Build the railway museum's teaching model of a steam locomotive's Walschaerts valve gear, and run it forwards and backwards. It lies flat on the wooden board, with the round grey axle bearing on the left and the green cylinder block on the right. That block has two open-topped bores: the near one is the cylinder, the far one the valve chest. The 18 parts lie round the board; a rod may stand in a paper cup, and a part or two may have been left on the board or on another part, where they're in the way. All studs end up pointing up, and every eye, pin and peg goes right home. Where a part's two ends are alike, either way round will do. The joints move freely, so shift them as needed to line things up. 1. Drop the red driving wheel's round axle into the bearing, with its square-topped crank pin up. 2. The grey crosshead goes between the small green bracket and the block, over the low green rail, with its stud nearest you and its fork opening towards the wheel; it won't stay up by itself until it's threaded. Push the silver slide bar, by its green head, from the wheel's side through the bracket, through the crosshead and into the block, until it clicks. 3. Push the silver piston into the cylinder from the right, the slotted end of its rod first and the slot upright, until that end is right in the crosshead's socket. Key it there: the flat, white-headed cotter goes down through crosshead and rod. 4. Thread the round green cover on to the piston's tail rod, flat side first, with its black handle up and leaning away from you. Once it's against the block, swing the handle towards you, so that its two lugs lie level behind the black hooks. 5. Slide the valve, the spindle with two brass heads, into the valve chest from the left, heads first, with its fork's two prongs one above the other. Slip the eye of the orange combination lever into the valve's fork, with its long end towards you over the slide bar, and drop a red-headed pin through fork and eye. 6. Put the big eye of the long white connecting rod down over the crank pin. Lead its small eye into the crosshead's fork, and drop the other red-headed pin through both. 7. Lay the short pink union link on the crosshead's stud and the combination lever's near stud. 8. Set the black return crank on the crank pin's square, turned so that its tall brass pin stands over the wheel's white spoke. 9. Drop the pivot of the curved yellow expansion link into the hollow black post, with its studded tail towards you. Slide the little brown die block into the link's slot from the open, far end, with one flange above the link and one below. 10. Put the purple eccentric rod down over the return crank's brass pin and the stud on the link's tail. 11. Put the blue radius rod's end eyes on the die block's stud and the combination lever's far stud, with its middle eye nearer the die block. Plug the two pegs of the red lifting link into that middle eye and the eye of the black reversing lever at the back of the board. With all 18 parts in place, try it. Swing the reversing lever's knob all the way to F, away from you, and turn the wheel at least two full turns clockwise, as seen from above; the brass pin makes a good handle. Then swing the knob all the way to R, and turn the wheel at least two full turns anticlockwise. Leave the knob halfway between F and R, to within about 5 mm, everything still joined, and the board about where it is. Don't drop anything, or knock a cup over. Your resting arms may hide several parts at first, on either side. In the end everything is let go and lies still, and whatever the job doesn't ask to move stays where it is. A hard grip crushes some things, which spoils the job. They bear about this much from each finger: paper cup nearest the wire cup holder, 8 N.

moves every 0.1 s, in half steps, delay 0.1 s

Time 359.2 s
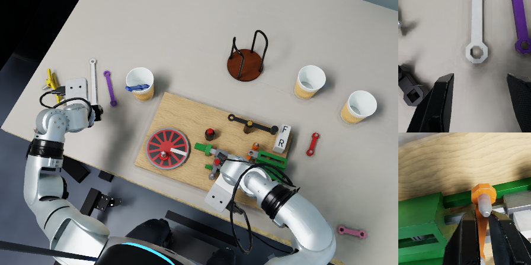C571 R521724299510598515418499558009e547668258 L426728342493587549599500514043e418688282

hold
hold
hold
hold
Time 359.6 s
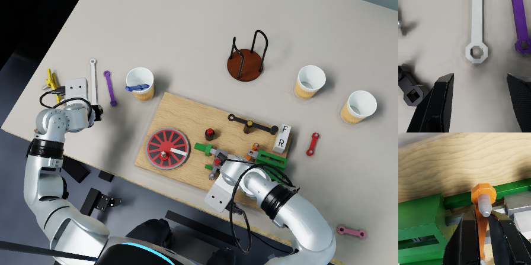C571 R521725299510598515419499558009e547668258 L426728342493587549599500514043e418688282

hold
R502500499500500500516
R502500499500500500516
R500500500500500500512
hold
